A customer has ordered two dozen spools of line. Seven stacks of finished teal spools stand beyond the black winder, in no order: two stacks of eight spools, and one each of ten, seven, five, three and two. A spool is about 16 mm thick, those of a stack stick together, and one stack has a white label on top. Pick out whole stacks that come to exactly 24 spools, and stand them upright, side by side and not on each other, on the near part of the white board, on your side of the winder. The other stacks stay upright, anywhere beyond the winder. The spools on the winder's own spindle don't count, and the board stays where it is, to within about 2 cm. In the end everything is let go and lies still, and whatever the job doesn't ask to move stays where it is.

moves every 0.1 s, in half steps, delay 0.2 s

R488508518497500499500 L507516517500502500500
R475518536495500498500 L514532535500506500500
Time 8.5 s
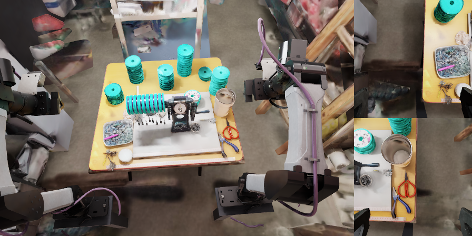C561 R566650359495589545600501508090 L391647345497588548600500507090

R463528553491502499500 L522546551503508501500
R460532563489506500500 L526550567506510500500
R459526566493510498500 L527548573511508500500
R457520564495512498500 L524546577515506500500
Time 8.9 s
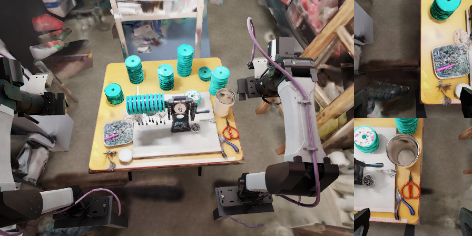C561 R561655363494592540599502511090 L394653348499589546600499503090

R456518563495514498500 L526546578518506502500
R456520563495516498500 L526546578520504501500
R455526561495516498500 L529544579522504500500
R454528557494518496500 L529544579522502502500
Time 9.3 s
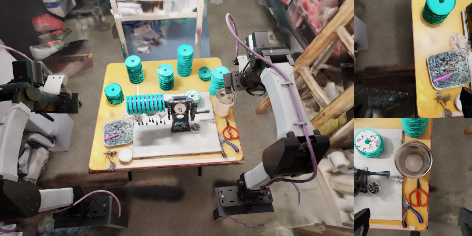C561 R552661373495594534600502509090 L398663357502588548600499498090

R452528553494518496500 L529542579524502501500
R452530553494520496500 L531542578526502500500
R453532549493520498500 L531542578527502498500
R452536547493520498500 L531542578527502498500
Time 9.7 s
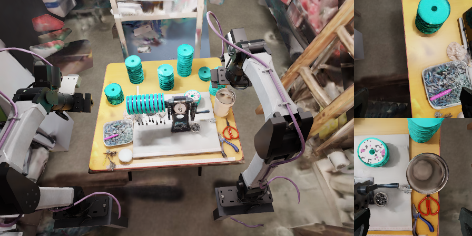C561 R543667382497596529600501504090 L404672365504585552600499494090

R450538543492520497500 L533542579530502499500
R449540540492520497500 L533540579530500499500
R447542536492520497500 L533540577532500498500
R450546531490520496500 L532538580532500498500
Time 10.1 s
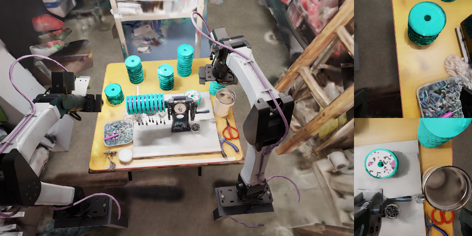C561 R534673390499597525600501498090 L409683374506581558600499491090

R449550524488520496500 L529538579532498498500
R450554520486520497500 L531536578531498496500
R452558510482520498500 L527530580529498497500
R457554504480518499500 L519522576527498498500
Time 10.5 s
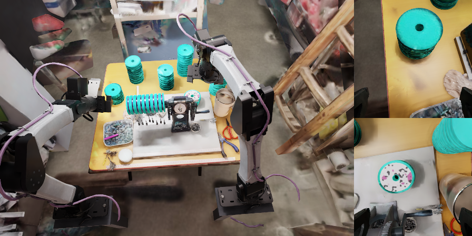C561 R524681396500598522600502491090 L414693382507576565599500490090

R469542497482514498500 L512508564525498497500
R477538492484512498500 L510498552521498498500
R485536489484508498500 L509494544516498498500
R486534491487508499500 L507496538513500499500
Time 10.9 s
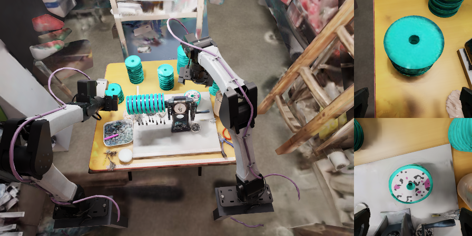C561 R517689399501599516599502484090 L417700390508571570599500490090

R488534492487506499500 L505496535510500498500
R491526488488504498500 L506488532512500497500
R494522490491504499500 L505482528512500497500
R496520491493502498500 L505482524510500498500
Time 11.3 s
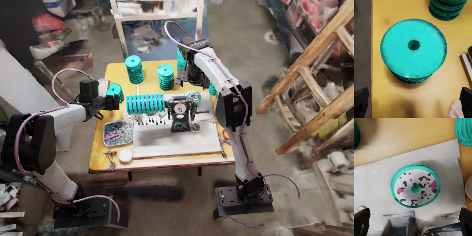C561 R515694400501599513598501481090 L417703393508570571599500490090

R497524493493502498500 L504482522510500498500
R497530493493502498500 L504484520508500499500
R499536492492502497500 L504484520508500499500
R500534489490502497500 L503486518508500499500
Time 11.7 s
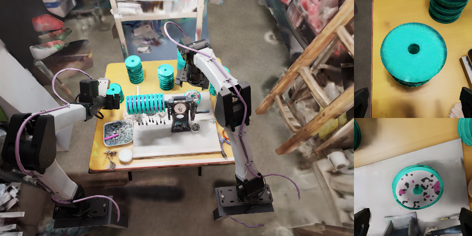C561 R514694400501599513598502480090 L417702393508569572599500490090

R500526489492502497500 L503486518508500499500
R500522489492502497500 L503486518508500499500
R501522487490500497500 L503486518508500499500
R501522487490500497500 L503486518508500499500
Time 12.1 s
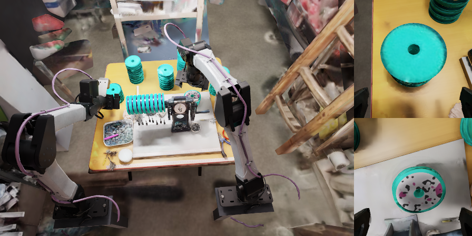C561 R514696401501599513598502480090 L417702393508569572599500490090

R501522487490500497500 L504488516508500499500
R501522487492500497500 L503490512
R502522488492500497500 L502494506
R501520487492500497500 L501498504
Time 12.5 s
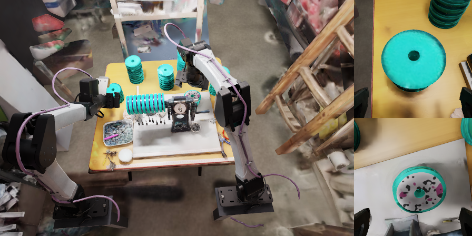C561 R514696401500599512598502480090 L417701395508567574599500490090

R502516488492500497500
R502516488492500497500
R502516488492500497500
R502516488492500497500
R502516488492500497500
R502514488492500497500
R502510488492500497500
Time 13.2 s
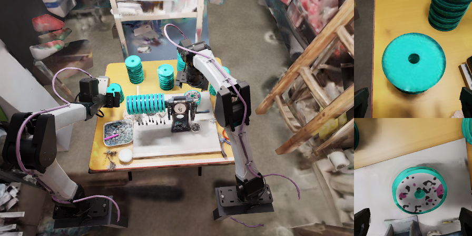C561 R514697400500599512598502480090 L418701396508566574599500490090

R501504491
R500498494
R499494498
R497492499
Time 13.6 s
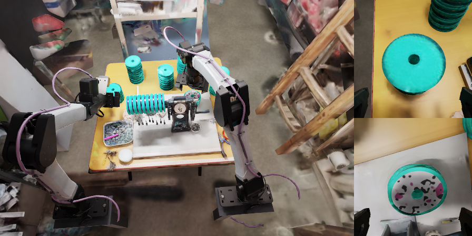C561 R514700399502600508598500480090 L418701396508566575599500490090

R497492499
R497492499
R498492501
R498492501
R498492501
R497494499
R497494499
R500472511512494497500
R503450523524488495500
R503440529530484495500
R504432533533480496500
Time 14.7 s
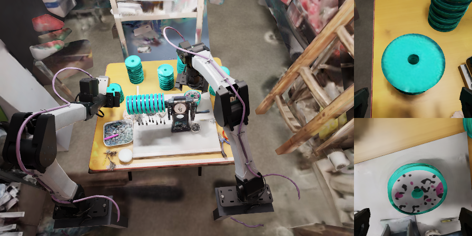C561 R514700399502600509598500481090 L418701396508566575599499490090

R489442521521488498500
R475456512511498500500
R475468503
R478494498496506500500
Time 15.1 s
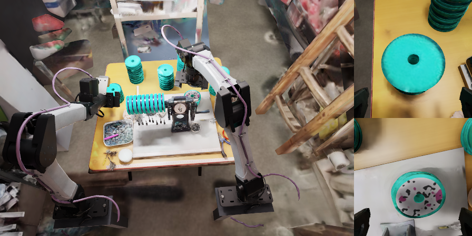C561 R513695402502598517599500487090 L418701396508566575599499490090

R488518492488508496500
R490520496488510498500
R494518491490508497500
R498510490494504500500
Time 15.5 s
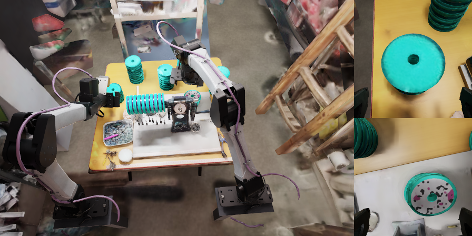C561 R508694404502598518599501486090 L418701396508566575599499490090

R497506497
R498508501
R498514501
R499510503500504500500
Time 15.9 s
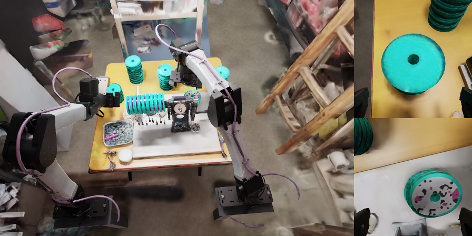C561 R508698403503599514599499484090 L418701396508566575599499490090

R497502503
R498494505
R498494505
R498494505
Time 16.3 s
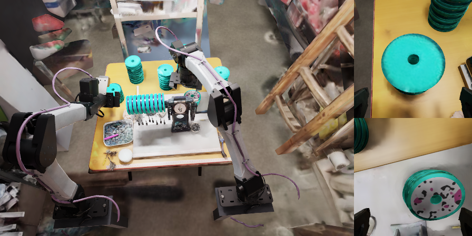C561 R508700402503599512599499483090 L418701396508566575599499490090

R498494505
R498494505
R498494505
R498494505
R498494505
R498496505
R498496505
R498496505
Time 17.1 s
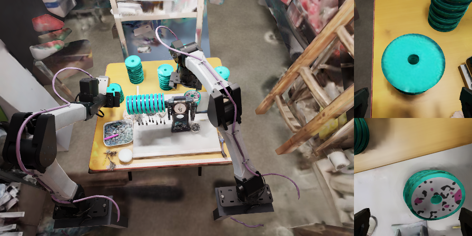C561 R508699402503599513598499483090 L418701396508566575599499490090

R499498503
hold
hold
hold
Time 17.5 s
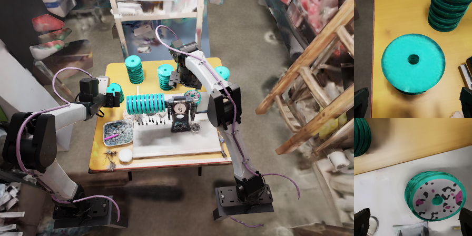C561 R507699403503599513598500483090 L418701396508566575599499490090

R518486497500496500500
R535472495501494502500
R543456489
R545430489503496503500
R537426490504502505500
R526444479498506505500
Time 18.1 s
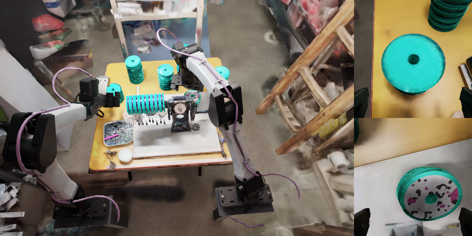C561 R510701401504599510599498484090 L418701396508566575599499490090

R512472476495506504500
R503490481497504503500
R500496485
R499492492504502505500
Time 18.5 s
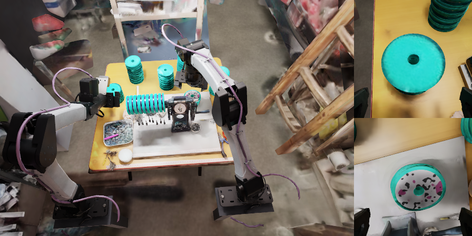C561 R513697399503600508598498482090 L418701396508566575599499490090

R498484501507502506500
R498478507509502507500
R499478509509502507500
R500484504509502505500
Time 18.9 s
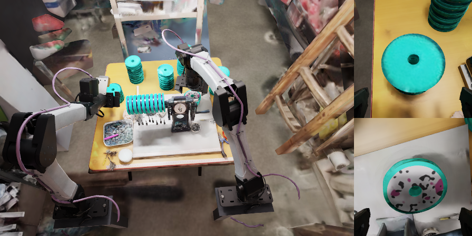C561 R514702398504600505598497481090 L418701396508566575599499490090

R501484504506502504500
R500476504508502503500
R502470506509502505500
R501470504508502503500
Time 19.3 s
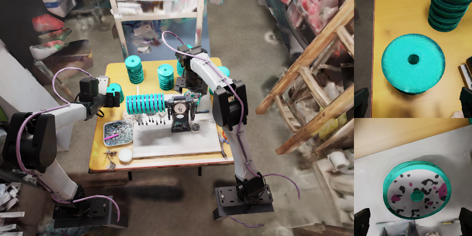C561 R514704398504600505598497481090 L418701396508566575599499490090

R503470503506500504500
R503468501506500504500
R503468501506500504500
R503468501506500504500
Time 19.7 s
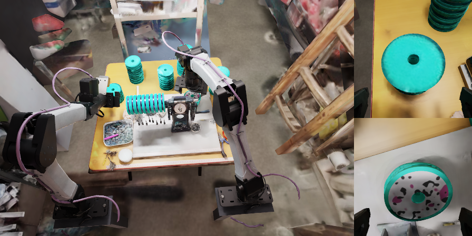C561 R514704398504600506598498480090 L418701396508566575599499490090

R503468501506500504500
R503468501506500504500
R501468502506500504500
R501468502506500504500
R500472500506500504500
R502476499
R502478499
R503480501
